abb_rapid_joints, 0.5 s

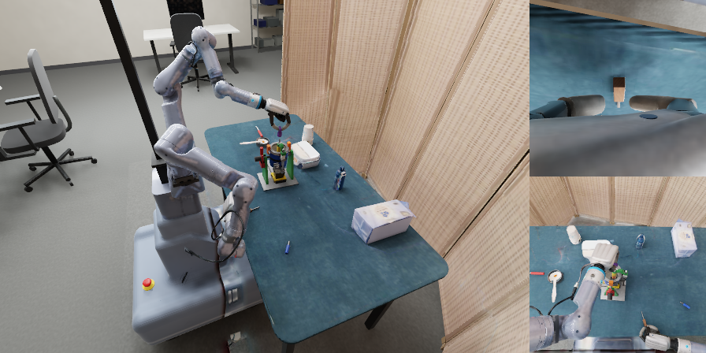R joints 43 -95 -53 -71 -106 100 -75, 209 -171 34, 55 14 -82, -23 97 1, 24, tips -8 109 109, -24 132 133, -28 82 82, -48 88 81, -64 89 70. L joints -121 -56 0 -114 -35 56 40, 443 5 301, -3 -24 -97, 97 -23 3, 9, tips -18 110 99, -2 122 132, 8 89 66, 27 85 67, 45 85 61. Camera 66 -923 873, 24 73 -65, 95 -32 -1
T_ROB_R: MoveAbsJ [43.4,-94.8,-52.7,-70.8,-106.5,99.9,-75.4], vmax, fine, tool0;
T_ROB_R: g_MoveTo 23.7;
T_ROB_R: Set_thumb [-7.8,108.9,108.7];
T_ROB_R: Set_index [-24.2,131.7,133.1];
T_ROB_R: Set_middle [-28.0,81.9,82.0];
T_ROB_R: Set_ring [-47.9,87.6,81.0];
T_ROB_R: Set_little [-64.2,89.4,69.9];
T_ROB_L: MoveAbsJ [-120.7,-56.3,0.1,-114.1,-35.0,56.2,39.9], vmax, fine, tool0;
T_ROB_L: g_MoveTo 8.8;
T_ROB_L: Set_thumb [-17.6,110.5,98.5];
T_ROB_L: Set_index [-2.2,121.9,132.1];
T_ROB_L: Set_middle [8.2,88.7,66.3];
T_ROB_L: Set_ring [27.2,85.5,67.2];
T_ROB_L: Set_little [45.0,84.7,60.8];

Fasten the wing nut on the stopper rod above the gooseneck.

T_ROB_R: g_MoveTo 30.2;
T_ROB_R: Set_thumb [-7.5,109.2,108.0];
T_ROB_R: Set_index [-24.2,130.9,132.9];
T_ROB_L: MoveAbsJ [-118.6,-58.1,0.3,-115.1,-29.6,58.0,37.4], vmax, fine, tool0;
T_ROB_L: g_MoveTo 0.0;
T_ROB_L: Set_thumb [-17.6,110.3,99.0];
T_ROB_L: Set_ring [27.2,85.4,67.3];
